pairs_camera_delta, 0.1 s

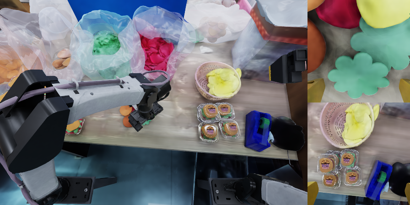R 348 -71 333, 0 2 100, 100 -2 0, 94. L -31 73 590, 0 47 88, 73 -60 32, 82. Camera 569, 1 -46 -89

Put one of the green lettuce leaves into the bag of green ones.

R: position x=+0 y=+0 z=+0 | L: position x=-5 y=+3 z=+3 rotation rx=-0.4 ry=-0.5 rz=+0.2 grip=-5
